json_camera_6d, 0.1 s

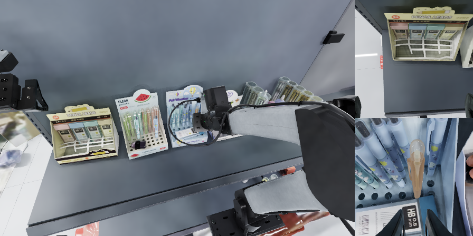R 85 15 659, -24 4 97, 97 -6 24, 22. L -359 -19 373, -12 30 95, 97 -16 17, 98. Camera 562, 0 -72 -69
{"right": {"position": [0.085, 0.015, 0.659], "rotation": [-0.066, -0.998, 0.020, 0.968, -0.059, 0.242], "gripper": 0.022}, "left": {"position": [-0.359, -0.019, 0.373], "rotation": [-0.199, -0.941, 0.275, 0.973, -0.155, 0.172], "gripper": 0.098}}

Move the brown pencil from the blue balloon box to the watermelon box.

{"right": {"position": [0.086, 0.009, 0.658], "rotation": [-0.062, -0.998, 0.000, 0.970, -0.060, 0.236], "gripper": 0.022}, "left": {"position": [-0.359, -0.019, 0.373], "rotation": [-0.199, -0.941, 0.275, 0.973, -0.155, 0.172], "gripper": 0.098}}
